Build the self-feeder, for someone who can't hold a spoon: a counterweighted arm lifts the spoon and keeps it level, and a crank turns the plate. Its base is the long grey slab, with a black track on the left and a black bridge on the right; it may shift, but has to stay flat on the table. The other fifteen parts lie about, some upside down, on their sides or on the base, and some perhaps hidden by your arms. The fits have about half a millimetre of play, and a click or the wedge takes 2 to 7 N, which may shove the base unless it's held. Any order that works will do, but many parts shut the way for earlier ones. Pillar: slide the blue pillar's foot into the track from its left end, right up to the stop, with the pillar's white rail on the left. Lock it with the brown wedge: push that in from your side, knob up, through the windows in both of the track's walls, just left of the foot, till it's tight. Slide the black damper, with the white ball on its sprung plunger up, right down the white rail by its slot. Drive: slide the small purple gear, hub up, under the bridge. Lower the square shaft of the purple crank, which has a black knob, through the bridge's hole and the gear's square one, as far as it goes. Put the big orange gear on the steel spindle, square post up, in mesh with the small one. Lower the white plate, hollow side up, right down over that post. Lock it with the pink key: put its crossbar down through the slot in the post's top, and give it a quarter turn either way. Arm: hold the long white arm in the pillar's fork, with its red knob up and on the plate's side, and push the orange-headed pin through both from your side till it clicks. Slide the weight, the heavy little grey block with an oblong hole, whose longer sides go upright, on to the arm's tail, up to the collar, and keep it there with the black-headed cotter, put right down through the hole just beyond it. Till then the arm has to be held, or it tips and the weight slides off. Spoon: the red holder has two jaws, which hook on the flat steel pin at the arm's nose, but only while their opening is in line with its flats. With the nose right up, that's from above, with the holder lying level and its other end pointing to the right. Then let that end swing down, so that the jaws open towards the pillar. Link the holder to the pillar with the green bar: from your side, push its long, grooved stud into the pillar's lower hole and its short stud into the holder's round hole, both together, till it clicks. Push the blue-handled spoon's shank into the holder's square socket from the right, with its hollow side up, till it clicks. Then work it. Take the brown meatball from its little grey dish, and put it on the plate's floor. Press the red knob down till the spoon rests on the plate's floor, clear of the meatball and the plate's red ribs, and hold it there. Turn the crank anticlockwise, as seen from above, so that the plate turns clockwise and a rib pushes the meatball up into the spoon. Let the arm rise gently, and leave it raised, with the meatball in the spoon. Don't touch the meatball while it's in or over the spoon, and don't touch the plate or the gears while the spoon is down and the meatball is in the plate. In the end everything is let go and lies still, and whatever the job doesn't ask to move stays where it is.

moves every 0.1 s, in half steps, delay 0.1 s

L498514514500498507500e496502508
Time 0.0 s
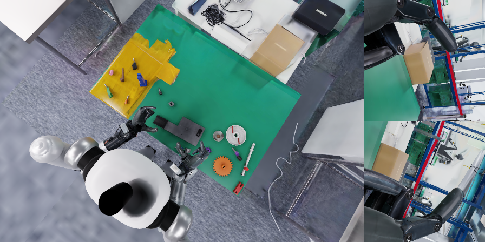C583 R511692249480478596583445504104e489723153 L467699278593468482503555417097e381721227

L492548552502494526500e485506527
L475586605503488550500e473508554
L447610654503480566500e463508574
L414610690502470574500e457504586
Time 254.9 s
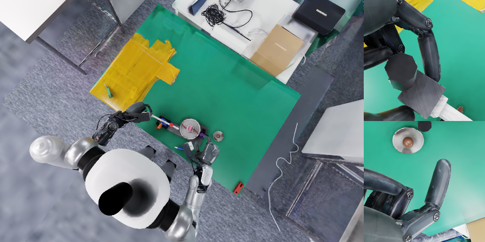C583 R528730254482577561576471558036e506723148 L454745291565573479458511410025e375721229

R626552444490548510500e480500493
R648570414487560513500e474498489
R655582381488568514500e469498486
R650592347487572515500e467496483
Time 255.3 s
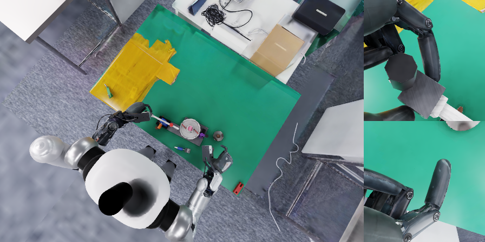C583 R554741241499580559594480529036e502723146 L454745291565573479458511410025e375721229

R631596319482574516500e465496484
R604592304481572515500e465494484
R575582306484564512500e468494484
R548568322486554511500e473494488
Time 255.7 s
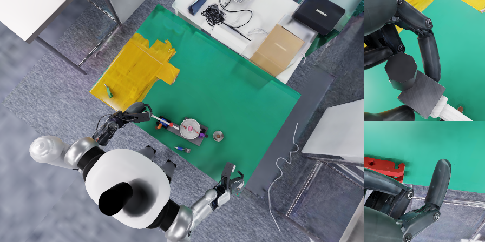C583 R580759204518587546598490481036e496723143 L454745291565573479458511410025e375721229

R526550359489542509500e478496491
R511530413494526505500e488496494
R502512466497512502500e495498496
R500502493
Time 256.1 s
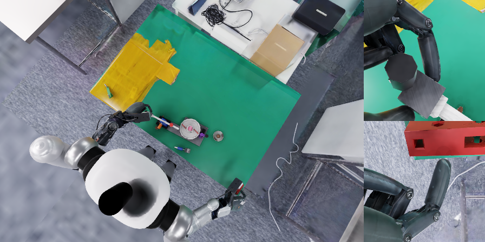C583 R585768180524591534590493457036e492722141 L454745291565573479458511410025e375721229

hold
hold
hold
L500510500494500489500
L500518500489500479500
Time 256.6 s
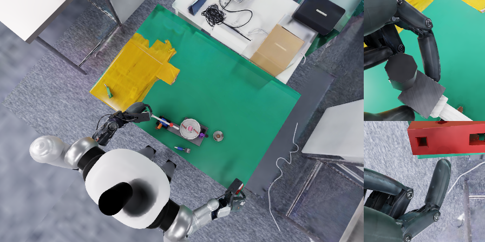C583 R585768180524591534590493456036e492722141 L454745291566572479459511410025e375721229

L497524500486500475500
L497524500488500474500
L500524500488500474500e485500514
L502522499487500477500e488502517
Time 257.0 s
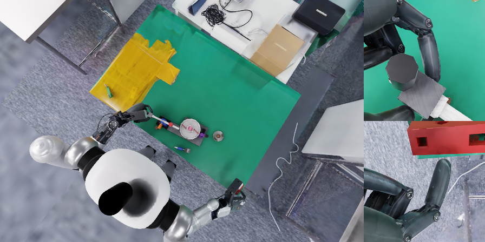C583 R585768180524591534590493456036e492722141 L454749291578557473461510409025e374721229

L502514499493500488500
L503512500493500488500
L503512500492500483500
L503514500493500485500
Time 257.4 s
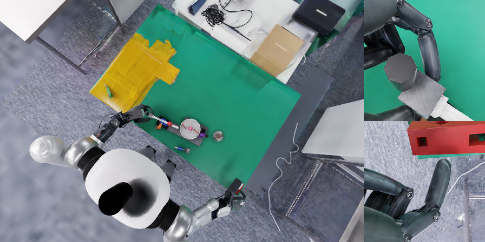C583 R585768180524591534590493456036e492722141 L454753291584545469462509408025e373722231

L503512500492500486500
L504512499492500486500
L504510499495500486500e498502517
L503508500494500489500e497502515
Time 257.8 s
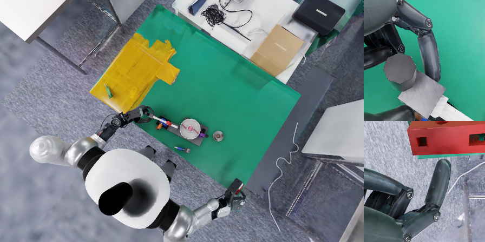C583 R585768180524591534590493456037e492722141 L455755290588534467463508408025e374722233

L503508500495500491500
L504508499494500489500
L504508499494500489500
L504508499494500489500
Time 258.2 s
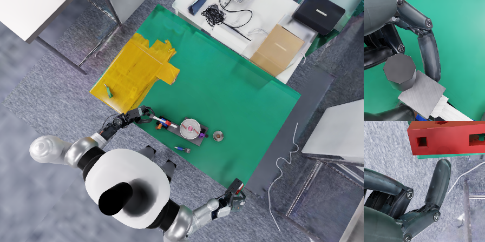C583 R585768180524591534590493456037e492722141 L456757290591526466463507407025e375722235

L504508499495500491500
L504508499495500491500
L504506499496500488500
L504506499496500488500
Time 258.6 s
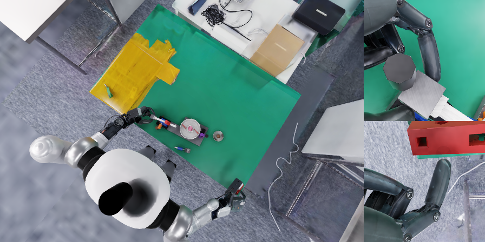C583 R585768180524591534590493456037e492722141 L457758289592518466464506407025e376723236

L504508499494500489500e502502519
L504506499494500489500e502502519
L503504500
hold
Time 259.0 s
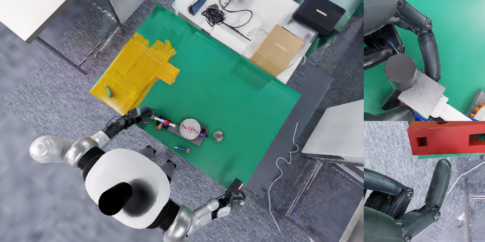C583 R585768180524591534590493456037e492722141 L457760289593509465465506407025e377723239

hold
hold
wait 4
L500500500501500502523
L500500500501500502523
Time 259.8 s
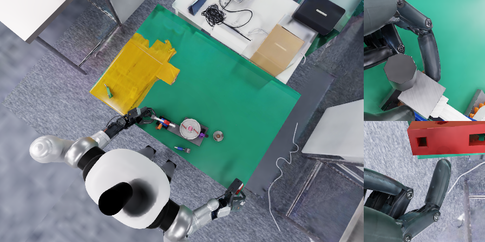C583 R585768180524591534590493456037e492722141 L458760289593509465465506407027e378723239

L500500500500500500513
hold
hold
hold
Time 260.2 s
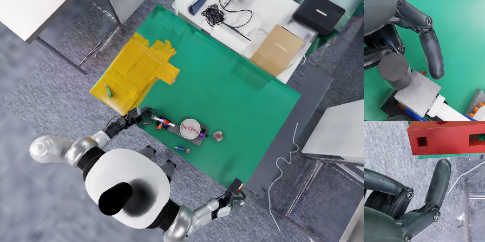C583 R585768180524591534590493456037e492722141 L458760289593509465465506407039e377723239

hold
L492492503
L485482507
L484484505
L482484503
L481482505
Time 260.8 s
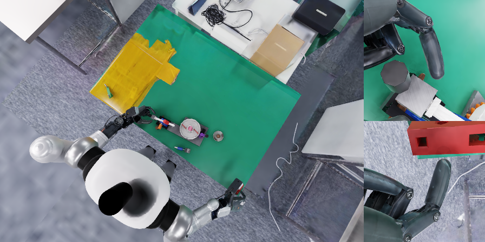C583 R585768180524591534590493456037e492722141 L456756290593509465464506407039e375723238

L482484506
L490482507503502508500
L495476509507504512500
L495472509510506513500
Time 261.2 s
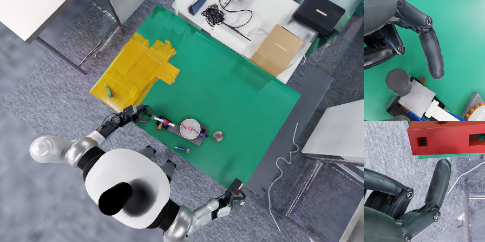C583 R585768180524591534590493456037e492722141 L453753292593513464463506407039e372722237

L495482506506504508500
L497482500506502508526
L500478493509504511526
L498472491510504513515
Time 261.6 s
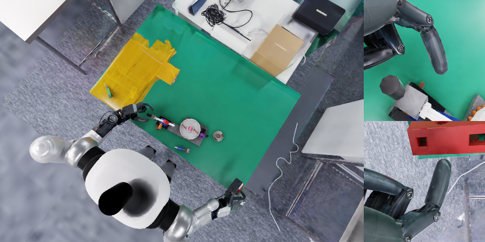C583 R585768180524591534590493456037e492722141 L453748292590521462460509409056e369722237

L498472491509504511500
L501476484507506510526
L504480479509506511526
L506482478509504511514
